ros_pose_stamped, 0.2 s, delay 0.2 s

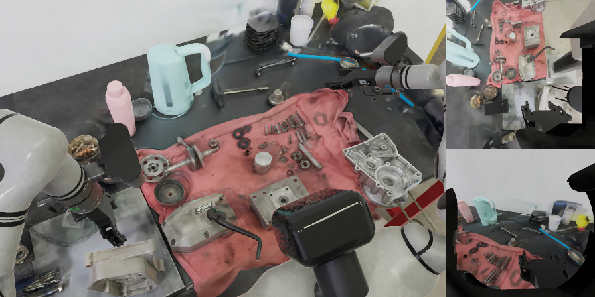R 519 -417 118, 75 32 -58, 38 -92 -1, 62. L 287 271 245, 7 -12 -99, -100 3 -8, 62. Camera -50 201 906, 51 -23 -83, -41 -91 0
right_pose: {position: {x: 0.5191, y: -0.4168, z: 0.1184}, orientation: {x: -0.873, y: -0.171, z: -0.448, w: 0.093}}
right_gripper: {position: 0.0620}
left_pose: {position: {x: 0.2868, y: 0.2708, z: 0.2451}, orientation: {x: 0.693, y: -0.718, z: 0.070, w: 0.017}}
left_gripper: {position: 0.0620}

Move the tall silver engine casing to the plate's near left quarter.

left_pose: {position: {x: 0.2662, y: 0.2557, z: 0.2412}, orientation: {x: 0.655, y: -0.755, z: 0.031, w: 0.007}}
